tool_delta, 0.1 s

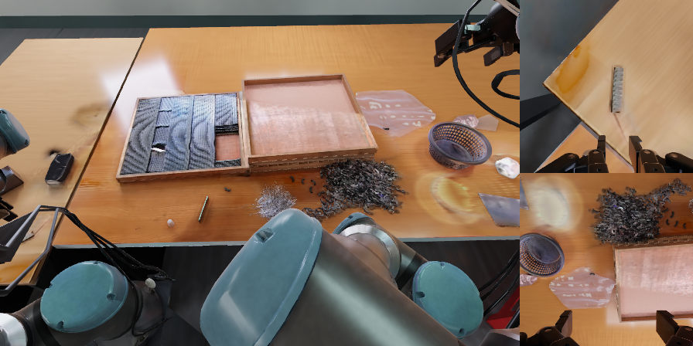R 376 304 487, 2 87 49, -100 2 1, 87. L -625 607 336, 1 100 3, -69 -1 72, 28. Camera 728, -1 80 60, 100 1 0

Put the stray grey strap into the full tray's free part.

L553507569502504507499
